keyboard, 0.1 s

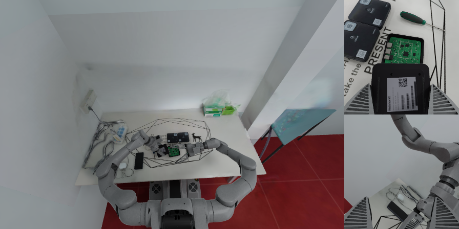R -10 1030 487, -96 15 -22, -27 -60 75, 117. L -114 1183 606, 44 89 10, 32 -5 -94, 105. Camera 1258, -2 75 66, 100 2 0

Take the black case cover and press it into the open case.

R> z2 L> x15
